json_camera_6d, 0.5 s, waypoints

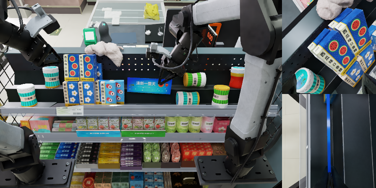R 70 -46 692, -50 74 45, 0 -52 85, 2. L -279 -129 621, 40 16 90, 67 62 -41, 77. Camera 551, 1 -71 -70
{"right": {"position": [0.070, -0.046, 0.692], "rotation": [-0.866, -0.427, -0.261, 0.002, -0.524, 0.852], "gripper": 0.002}, "left": {"position": [-0.279, -0.129, 0.621], "rotation": [0.620, -0.771, -0.143, 0.672, 0.617, -0.410], "gripper": 0.077}}

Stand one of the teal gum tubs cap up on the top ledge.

{"right": {"position": [0.071, -0.044, 0.692], "rotation": [-0.867, -0.427, -0.257, 0.002, -0.519, 0.855], "gripper": 0.000}, "left": {"position": [-0.354, -0.088, 0.678], "rotation": [0.226, -0.955, 0.191, 0.935, 0.157, -0.319], "gripper": 0.078}}
